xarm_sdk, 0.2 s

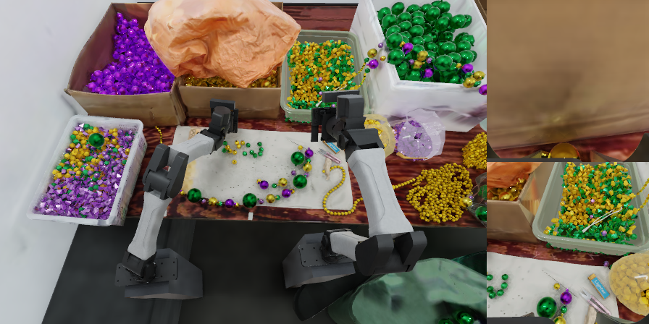R 331 -310 233, 75 -2 -66, -3 -100 1, 73. L 570 -1 11, 87 -22 -45, -25 -97 0, 57. Camera -124 -19 958, 46 -3 -89, -10 -100 -2
right.set_servo_cartesian([331.4, -310.3, 233.1, 179.5, -48.7, -1.1])
right.set_gripper_position(837)
left.set_servo_cartesian([569.5, -0.6, 10.5, -179.9, -63.3, -14.3])
left.set_gripper_position(651)

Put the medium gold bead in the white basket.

right.set_servo_cartesian([331.4, -310.4, 233.1, 179.5, -48.6, -1.1])
left.set_gripper_position(188)
